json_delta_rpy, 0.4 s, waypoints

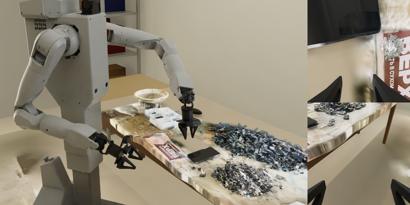R 444 -240 42, 93 3 -36, 2 -100 -2, 89. L 622 33 86, 14 -14 -98, -73 -69 -1, 41. Base. Camera 1042 -1596 886, -33 88 -34, 94 35 0

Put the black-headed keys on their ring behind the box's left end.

{"right": {"position": {"x": 0.2, "y": 0.0, "z": 0.1}}, "left": {"position": {"x": 64.4, "y": -144.2, "z": -13.3}, "rotation": {"roll": -2.6, "pitch": -2.8, "yaw": -0.2}}}
